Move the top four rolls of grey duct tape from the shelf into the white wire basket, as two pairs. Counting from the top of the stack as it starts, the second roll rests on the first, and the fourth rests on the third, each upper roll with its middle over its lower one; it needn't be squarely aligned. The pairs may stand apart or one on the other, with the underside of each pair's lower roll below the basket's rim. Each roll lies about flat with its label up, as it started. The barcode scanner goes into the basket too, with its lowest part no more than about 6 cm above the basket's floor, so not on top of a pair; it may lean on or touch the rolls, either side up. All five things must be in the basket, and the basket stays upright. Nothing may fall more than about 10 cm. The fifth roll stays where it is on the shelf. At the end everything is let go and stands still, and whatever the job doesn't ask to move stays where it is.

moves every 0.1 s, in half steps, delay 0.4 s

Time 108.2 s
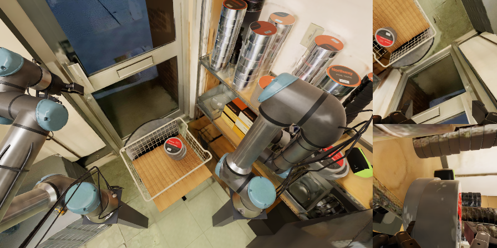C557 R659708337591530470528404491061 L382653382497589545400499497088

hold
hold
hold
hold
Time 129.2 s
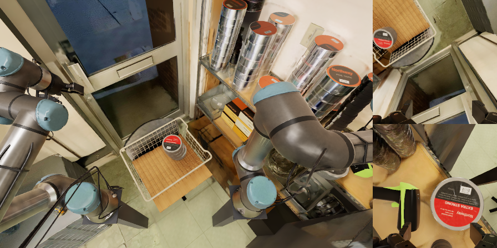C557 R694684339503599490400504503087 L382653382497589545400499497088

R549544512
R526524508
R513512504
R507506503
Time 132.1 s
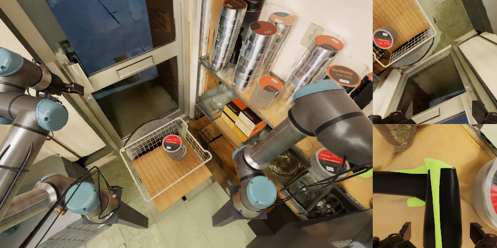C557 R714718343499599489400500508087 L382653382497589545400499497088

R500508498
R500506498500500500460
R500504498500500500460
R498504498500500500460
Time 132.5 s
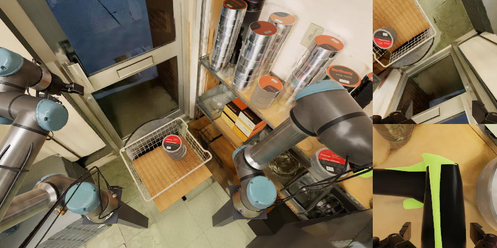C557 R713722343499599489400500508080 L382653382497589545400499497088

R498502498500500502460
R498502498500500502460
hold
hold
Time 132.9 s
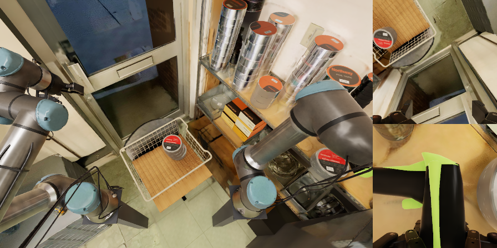C557 R714722342499599489400500508057 L382653382497589545400499497088

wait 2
R488454502500492502490
R481408505500482502490
R459368509501476504490
R445336513502472502490
R449368512502478502490
R422380509505482503490
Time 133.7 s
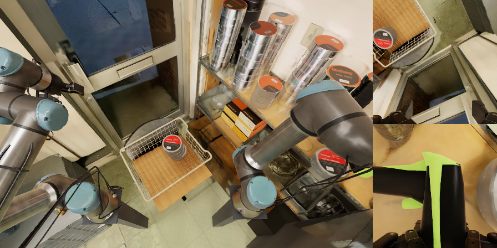C557 R713722342498599489400499507057 L382653382497589545400499497088

R397390505505488507490
R372392499508496509490
R351392494508502511490
R379418494506504509490
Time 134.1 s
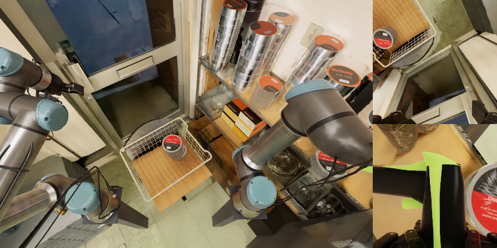C557 R708706343498599490400498497057 L382653382497589545400499497088

R375418490506510509490
R370418485506514509490
R357410479503520508490
R345402471501524506490
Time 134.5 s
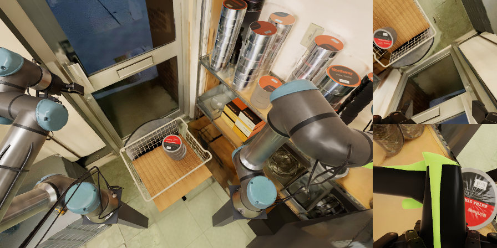C557 R694694343495600492400494494057 L382653382497589545400499497088

R378422476501520504490
R379422465496526499490
R379418453491530493490
R372410438486540490490
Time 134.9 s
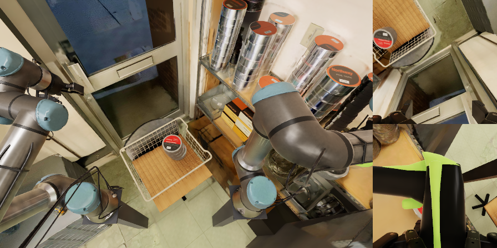C557 R679684341491599495400491499057 L382653382497589545400499497088

R366404423484546487490
R396424436486538488490
R400412437490538487490
R405400439496536488490
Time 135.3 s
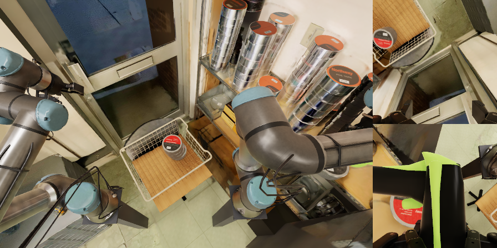C557 R664674337490599494401491510057 L382653382497589545400499497088

R427416453498528490490
R448436468499520494490
R468462481499512496490
R482478491500506498490
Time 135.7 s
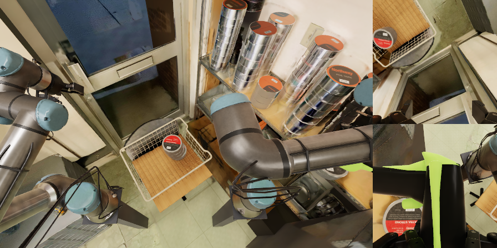C557 R650664329493599490404496527057 L382653382497589545400499497088

R491488495
R493492497
R498494498
hold
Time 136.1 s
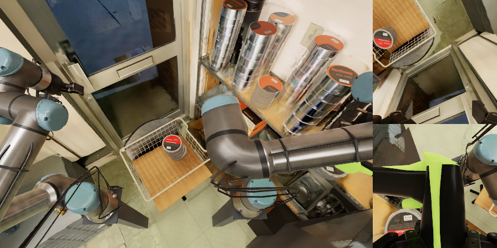C557 R643656325495599490407499536057 L382653382497589545400499497088

hold
hold
hold
hold
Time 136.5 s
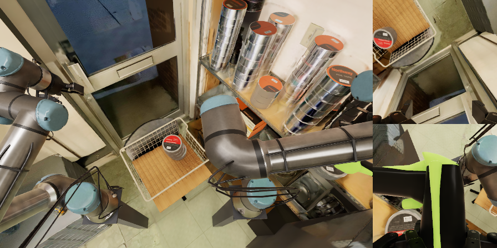C557 R642655324495599490407500537057 L382653382497589545400499497088

R497504507500498500490
R489514520500492500490
R473528543500482500490
R453546569500468500490
R428564591500456500490
R401582610500444500490
R374596618500434500490
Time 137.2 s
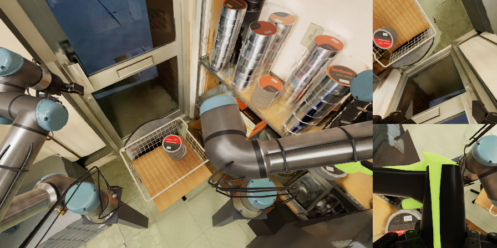C557 R642655325496599490407500536056 L382653382497589545400499497088

R346610621500426500490
R322622613500420500490
R301630598500414500490
R341602569500434500490
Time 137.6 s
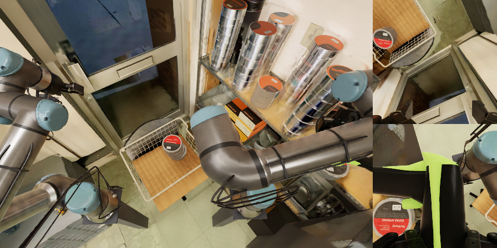C557 R634661335498599489402500520056 L382653382497589545400499497088

R332604550500432500490
R325608533500432500490
R310616517502426500490
R305620498502422500490
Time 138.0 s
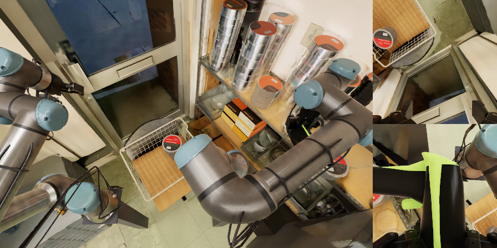C557 R615675349501599489401500488056 L382653382497589545400499497088

R310618481500424502490
R328610468500430502490
R353598459500440502490
R384582458500450500490
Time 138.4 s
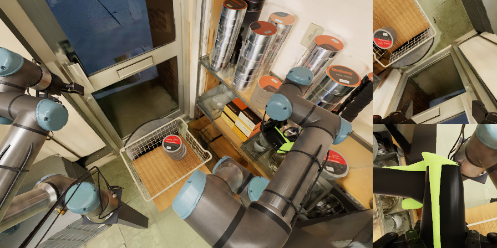C557 R594688354505599490409500460056 L382653382497589545400499497088

R415560465500464500490
R445540475500476500490
R469522485500486500490
R484512490500494500490
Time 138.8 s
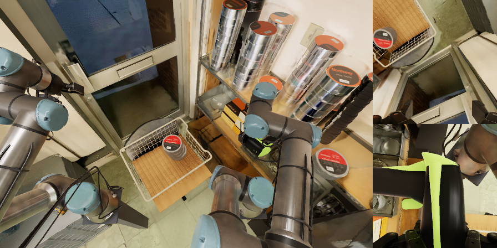C557 R573701352507599492424500435056 L382653382497589545400499497088

R493506495
R495504497
R498504498
hold
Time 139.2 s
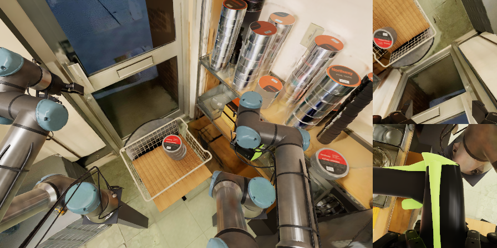C557 R565707348508599493433500426056 L382653382497589545400499497088

hold
hold
R499498504500498500490
R495496517500494500490
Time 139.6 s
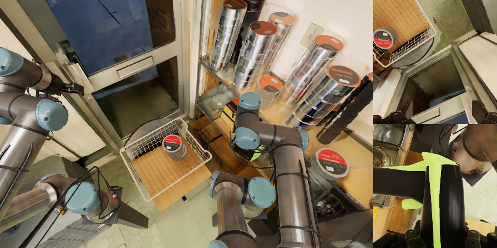C557 R564707348508599493433500425056 L382653382497589545400499497088

R487494535500488500490
R478494560500480500490
R463494585500472500490
R447500610500466500490
R425510632500458500490
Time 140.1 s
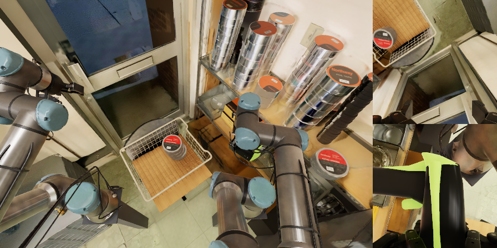C557 R564707348508599493434500425056 L382653382497589545400499497088

R397524651500452500490
R367544664500446500490
R333568669500442500490
R298594665500438500490
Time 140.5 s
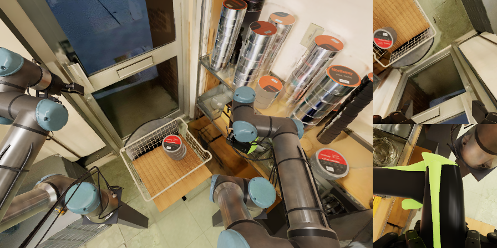C557 R560707357508599494442500419056 L382653382497589545400499497088

R334582625500452500490
R308606611500448500490
R283632595500446500490
R323610570500458500490
